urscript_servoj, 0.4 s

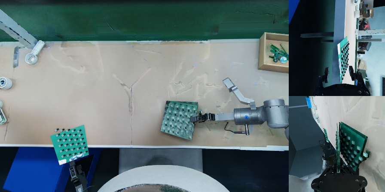R joints -9 59 -28 -96 96 59 33, 232 -126 59, -3 95 -33, -8 -33 -94, 6. L joints 77 22 17 -107 -132 -33 -55, 58 320 12, 83 42 -37, 36 11 93, 52. Camera 162 1 853, 20 7 -98, 0 -100 -7
servoj([-0.1569, 1.0235, -0.4824, -1.6738, 1.6726, 1.0284, 0.5683]) # right
rq_move(233) # right
servoj([1.3440, 0.3773, 0.2986, -1.8696, -2.3024, -0.5675, -0.9600]) # left
rq_move(65) # left

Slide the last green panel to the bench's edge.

servoj([-0.0963, 1.0818, -0.5850, -1.6650, 1.7063, 0.9748, 0.5939]) # right
rq_move(84) # right
servoj([1.3506, 0.3631, 0.2839, -1.8707, -2.2811, -0.5567, -0.9462]) # left
rq_move(69) # left
